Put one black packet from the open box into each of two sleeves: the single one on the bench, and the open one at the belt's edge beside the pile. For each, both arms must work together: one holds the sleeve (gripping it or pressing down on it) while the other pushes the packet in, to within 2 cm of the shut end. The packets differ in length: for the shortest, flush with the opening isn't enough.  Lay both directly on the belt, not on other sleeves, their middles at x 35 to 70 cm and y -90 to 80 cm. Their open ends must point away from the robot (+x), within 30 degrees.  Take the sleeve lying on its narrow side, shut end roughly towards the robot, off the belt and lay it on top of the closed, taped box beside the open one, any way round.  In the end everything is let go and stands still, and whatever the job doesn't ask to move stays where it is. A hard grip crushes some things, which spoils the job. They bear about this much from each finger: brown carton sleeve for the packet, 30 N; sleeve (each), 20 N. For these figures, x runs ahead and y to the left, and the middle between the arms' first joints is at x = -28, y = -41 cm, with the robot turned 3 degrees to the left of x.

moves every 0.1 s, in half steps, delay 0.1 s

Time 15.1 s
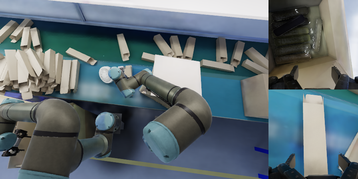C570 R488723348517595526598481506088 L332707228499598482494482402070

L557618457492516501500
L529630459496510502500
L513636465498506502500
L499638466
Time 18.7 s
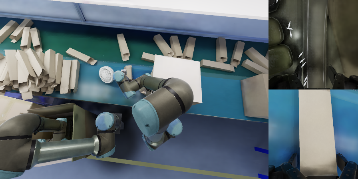C570 R491742352517595526598481505081 L340793206496597475487475404059

L500500500500500500460
L500502500500500500460
L500502500500500500460
hold
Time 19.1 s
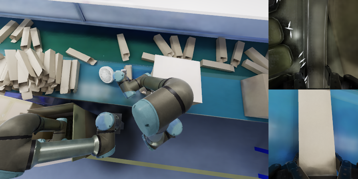C570 R492742352517595526598481505069 L340793206496597475487475404043

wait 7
L502500500500500498515
L502500500500500498515
L502500500500500498515
L500500500500500500509
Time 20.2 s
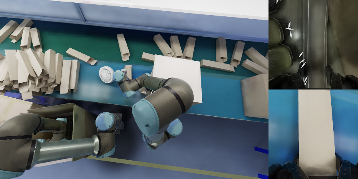C570 R492742352517595526598481505069 L340794206497597475486475404053

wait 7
L500502500
L500504498
L500506498
L500506498
L500506500
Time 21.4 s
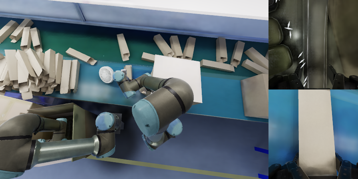C570 R492742352517595526598481505069 L340794206497597475486475404058

L500506498
L500506498
L500504498
hold
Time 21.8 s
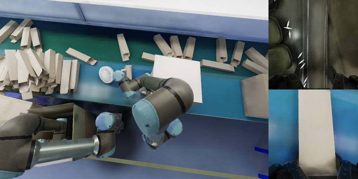C570 R491742352517595526598481505069 L340795206497597475486475404058

hold
hold
L500500500500500500460
L500500500500500500460
L500500500500500500460
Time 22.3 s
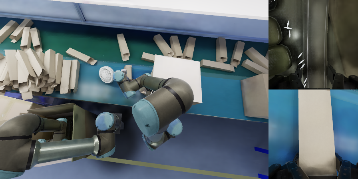C570 R491742352517595526598481505069 L340795206497597475486475404052

L500500500500500500460
L500500500500500500460
L500500500500500500460
hold
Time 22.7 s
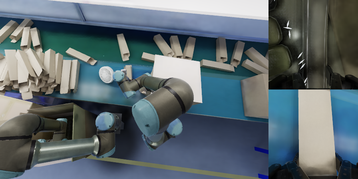C570 R491742352517595526598481505069 L340795206497597475486475404047

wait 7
R500474500 L500472504
R500448500 L501444506
R492432519500490502500 L502404518
R485440537500480500500 L502390526
R479464560500466500500 L503368536
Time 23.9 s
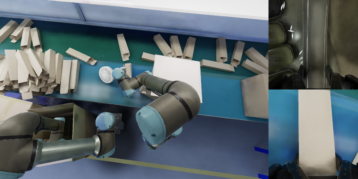C570 R491733354516595526598481509069 L340784208497597475486475404047

R476484568500460500500 L503358538
R472502577500456500500 L503350540
R472504577500456500500 L503352540
R474504574500458500500 L503352540
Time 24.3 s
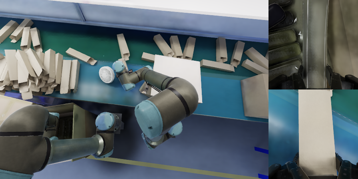C570 R486730365510595529594481529069 L341762214497597475486475404047

R474504574498458500500 L504352542
R477516562498466498500 L502352544
R482530550500472498500 L502354546
R492544527500484500500 L501356556500494502490
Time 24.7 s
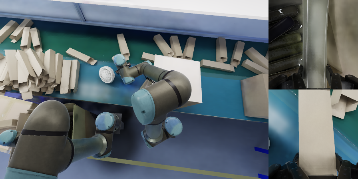C570 R481731379501595531582481555069 L342732222497597475486475404047

R497548516500490500500 L498360564502490502490
R500550504 L495368579502486502490
R500550500 L493374587504486502490
R502534498 L501396606504490502490
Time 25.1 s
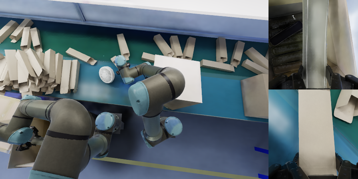C570 R480739382499595531578481559069 L342707235498597476493476403047

R502518498 L506412620
R502504498 L518446637502508500490
R502504500 L525466644500514500490
R502504500 L533490648500520500490
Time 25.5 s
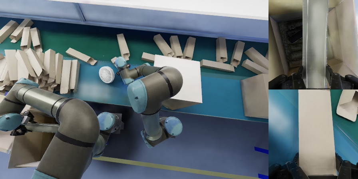C570 R480742382500595531578481559069 L342693254499597477495477403047

R502504500 L535496648500522500490
L535498648500524500490
L535496648500524500490
L535496648500522500490
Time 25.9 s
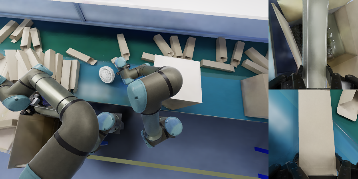C570 R480742382500595531578481559069 L348692281496597478481477404047

L533498648500522500490
L535500648500522500490
L535500648500524500490
L539502647500522500490
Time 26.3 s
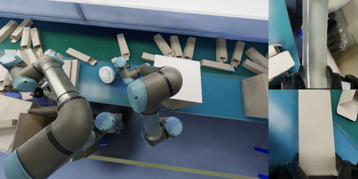C570 R480742382500595531578481559069 L355692311492597479466477409047

L541506647500522500490
L545510645500520500490
L547514645500520500490
L550518642500518500490
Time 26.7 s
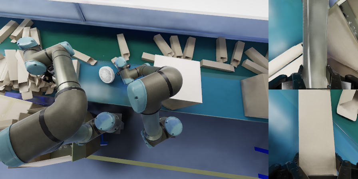C570 R480742382500595531578481559069 L363693338489597480454477414047

L552522642500518500490
L556526640500518500490
L558528638500518500490
L564532633500516500490
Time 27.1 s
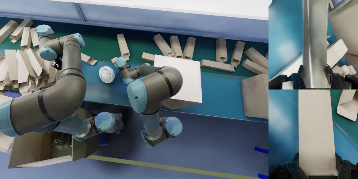C570 R480742382500595531578481559069 L372697364487597481444477420047

L566536633500514500490
L569542631500514500490
L569544629500514502490
L571548624498512502490
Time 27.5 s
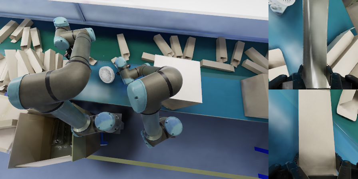C570 R480742382500595531578481559069 L384704388485597482437477426047

L573548624498512502490
L575550622498512500490
L575550622500512500490
L573552622500510500490
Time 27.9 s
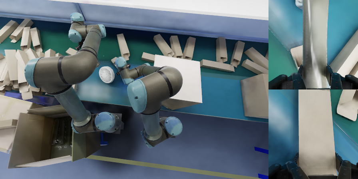C570 R480742382500595531578481559069 L396712408483597482432475431047

L575552622500510500490
L575552622498512500490
L575550622498512500490
L572550612498512500490
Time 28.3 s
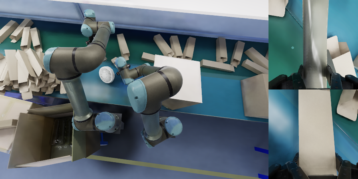C570 R480742382500595531578481559069 L409721431482597484428475435047

L567550601500510502490
L558558563500508502490
L549564536
L538562503
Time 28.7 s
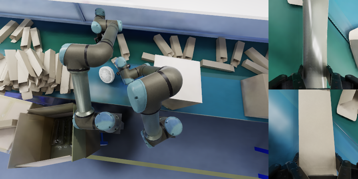C570 R480742382500595531578481559069 L423732450480597485424475441047

L531558489
L517534485
L507512493
hold
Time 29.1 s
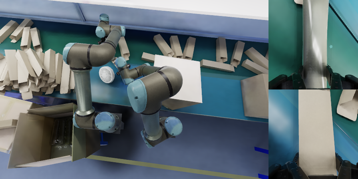C570 R480742382500595531578481559069 L427741449480597484424474441047

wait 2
L515498489500502498490
L530498475498504498490
L539498465
L535498461
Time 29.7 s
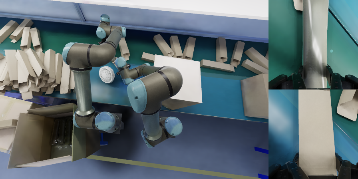C570 R480742382500595531578481559069 L430741446480597484423475442047

L534498457
L536498455
L545498444
L551498435
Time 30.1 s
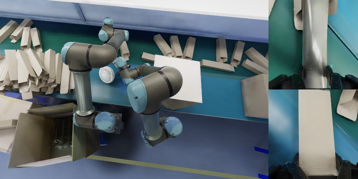C570 R480742382500595531578481559069 L437741438480597484422474443047

L554498429
L554498429
L547498438
L542498448
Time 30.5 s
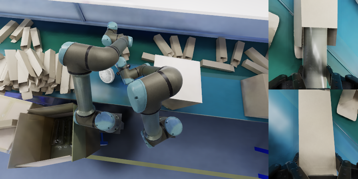C570 R480742382500595531578481559069 L447741425480597484422474443047

L522498472
L511498489
hold
hold
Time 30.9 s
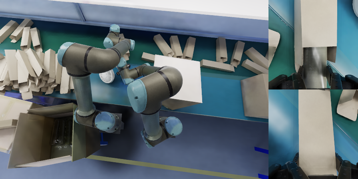C570 R480742382500595531578481559069 L451741420480597484422474443047

hold
L500500500502500500514
L500500500502500500512
L486502519497498488512
L471504541494498476507
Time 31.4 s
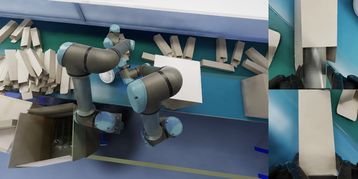C570 R480742382500595531578481559069 L450741420481597484422475442056

L453508564491496461500
L448510571490494455500
L446510569490494457500
L451512558491494463500
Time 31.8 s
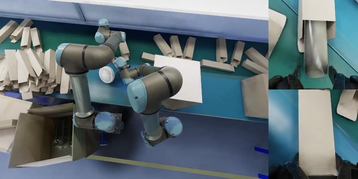C570 R480742382500595531578481559069 L443741431505598479420491441060

L456510524494498476500
L455508496495498488500
L461506469
L467500467
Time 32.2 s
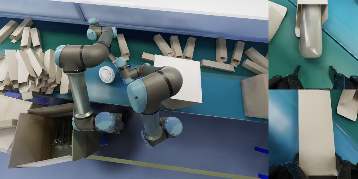C570 R480742382500595531578481559069 L435742436518595476420500440060

L489500467
L505500469
L519500468500500498500
L523500468498500496500
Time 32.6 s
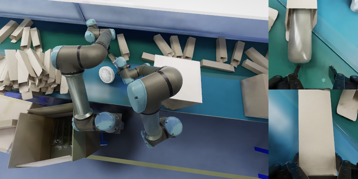C570 R480742382500595531578481559069 L433742429519595475420500439060

L534500457491500491500
L543502444485500487500
L552502431474500480500
L554502429470500477500
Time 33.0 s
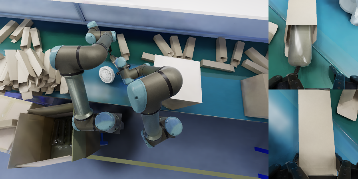C570 R480742382500595531578481559069 L439742421525592469421501439060

L556502427470500477500
L556506425474500480500
L548506434479502486500
L542502446485502489500
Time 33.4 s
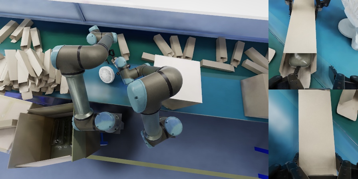C570 R480742382500595531578481559069 L449743408536581453421501439060

L523500470492500495500
L511500485
hold
hold
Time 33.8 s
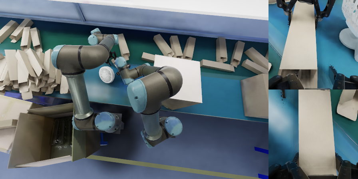C570 R480742382500595531578481559069 L453743402539577449421500439060

hold
L489480513
L480462526
L463442541502500500500
L454440544504498502500
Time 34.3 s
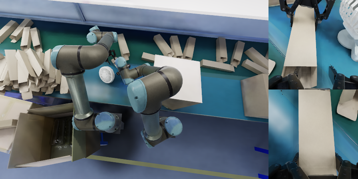C570 R480742382500595531578481559069 L452739404539577449421500439060

R500472500 L428442548511492507500
R500444500 L408448546517486513500
R505414516500504500500 L388450546524480518500
R513410531500508500500 L382446550528478518500
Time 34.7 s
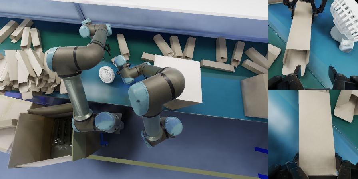C570 R480738382500595530578481559069 L440729413538581455423501436060

R533438575500520500500 L376452549528478520500
R545470608500530500500 L374454547528478518500
R558496636500536500500 L369464539524478518500
R558500636500536500500 L364470534522478518500
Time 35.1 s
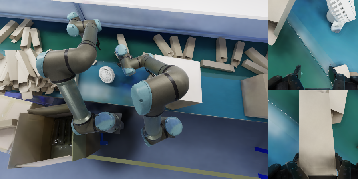C570 R486726397504595530586481548069 L415719422532592477434505425060

R560502637500538500500 L362482526517480517500
R560502637500538500500 L359490520517480517500
R560502637500538500500 L359500514515480515500
R560502637500536500500 L358508508511480513500
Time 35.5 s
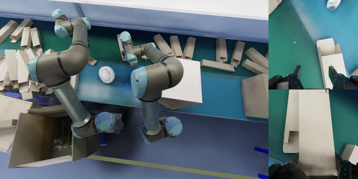C570 R496726419510595529594481529069 L393715427525596491442507419060

R558502634500536500500 L362510508509482513500
R555502628500534500500 L362510508509482513500
R547508606500530500500 L384520506509484511500
R540514589500524500500 L400530505509486509500
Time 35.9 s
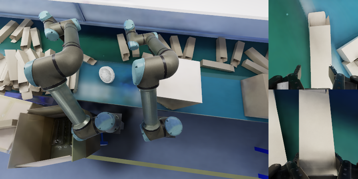C570 R507726447517595526598481505069 L365716428516599502453509412060

R525534556500516500500 L444544505505492506500
R515546535500510500500 L472552504
R507558511 L496538502
R505558506 L498520500
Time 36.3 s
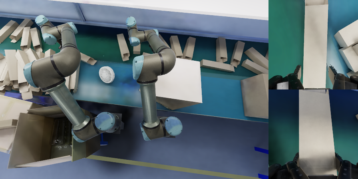C570 R511731456519595524598482495069 L355722429513599505457510410060

R502560500 L498506500
R500558500 L498506500
R500536500 L498504500
R500516498
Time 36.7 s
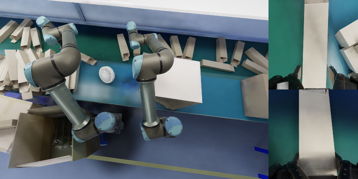C570 R512742458519595524598482495069 L355724429513599505457510410060

R502504498
hold
hold
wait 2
R500500500498500498520 L504524500500500500521
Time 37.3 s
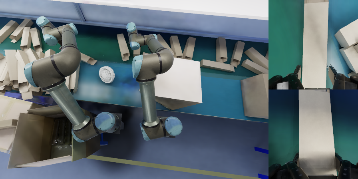C570 R512743457519595524598482495069 L355725429513599505457510410060

R500500500498500500520 L508548501500500500521
R494476495500500500519 L512568501500500500519
R489454485500500500507 L514572503500500500507
R484422481 L512566503
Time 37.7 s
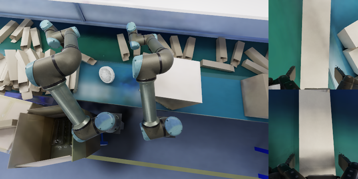C570 R512741457519595524598481495088 L356733429512599505457510410081

R482412477 L510560503
R482418481 L506534501
R487430485 L504516500
R491462493
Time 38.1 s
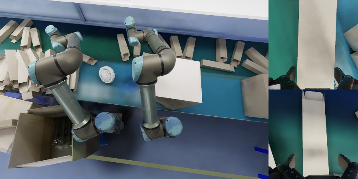C570 R509728453520595523598481495088 L357742430512599505457510410080

R496480498
R498494500
R498496500
hold
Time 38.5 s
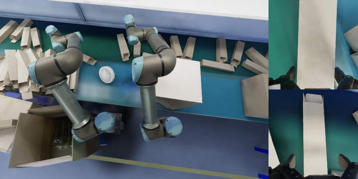C570 R508724452520595523598481495088 L357742430513599505457510410080

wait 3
L500498500500500500489
L500498500500500500489
L500498500500500500490
hold
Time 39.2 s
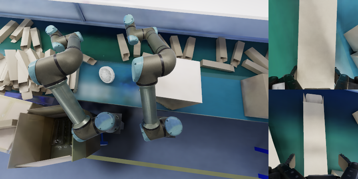C570 R508724452520595524598481495088 L357742430513599505457510410070

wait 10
L500500500500500500507
L500500500500500500507
L500500500500500500506
hold
